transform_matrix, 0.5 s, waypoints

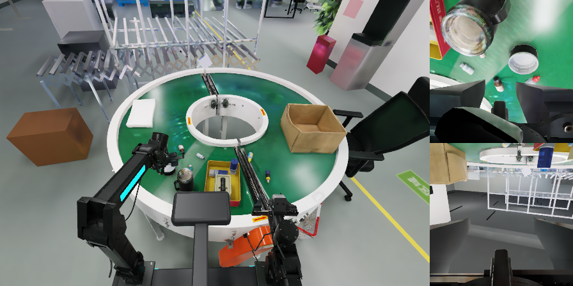R 244 -262 184, 100 -4 -7, 3 100 -3, 84. L 405 175 186, 50 -9 -86, -11 98 -17, 38. Camera -124 -8 870, 69 -3 -72, -1 -100 3
right matrix: -0.068 0.034 0.997 0.244 -0.030 0.999 -0.036 -0.262 -0.997 -0.032 -0.067 0.184; gripper: 0.084
left matrix: -0.858 -0.113 0.501 0.405 -0.183 0.979 -0.093 0.175 -0.480 -0.172 -0.860 0.186; gripper: 0.038

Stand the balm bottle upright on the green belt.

left matrix: -0.942 -0.204 0.266 0.488 -0.222 0.974 -0.036 0.129 -0.252 -0.093 -0.963 0.137
